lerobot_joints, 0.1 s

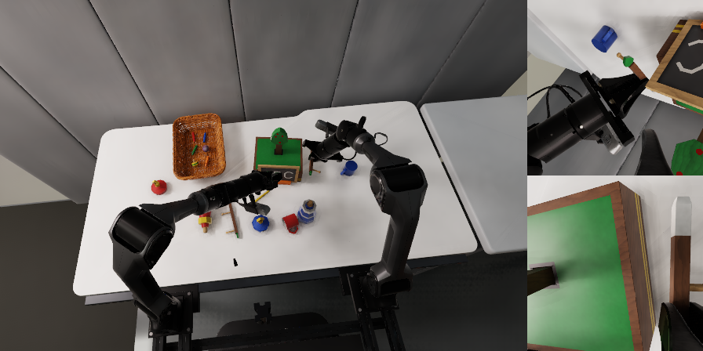R joints 5 119 -82 24 46 9, 443 -188 94, 23 31 -92, -31 -88 -37, 10. L joints -36 102 -52 49 -26 108, 339 -40 175, 45 -76 -48, 49 65 -58, 32. Camera -80 21 982, 47 -3 -88, -9 -100 -1
{"right_j1.pos": 4.6, "right_j2.pos": 119.4, "right_j3.pos": -81.6, "right_j4.pos": 24.3, "right_j5.pos": 46.0, "right_j6.pos": 8.9, "right_grip.pos": 10, "left_j1.pos": -36.0, "left_j2.pos": 101.6, "left_j3.pos": -51.6, "left_j4.pos": 49.2, "left_j5.pos": -26.1, "left_j6.pos": 107.5, "left_grip.pos": 33}

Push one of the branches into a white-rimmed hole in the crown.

{"right_j1.pos": 6.4, "right_j2.pos": 110.6, "right_j3.pos": -67.5, "right_j4.pos": 30.1, "right_j5.pos": 38.0, "right_j6.pos": 29.7, "right_grip.pos": 0, "left_j1.pos": -35.5, "left_j2.pos": 101.2, "left_j3.pos": -51.8, "left_j4.pos": 48.5, "left_j5.pos": -27.6, "left_j6.pos": 107.5, "left_grip.pos": 32}
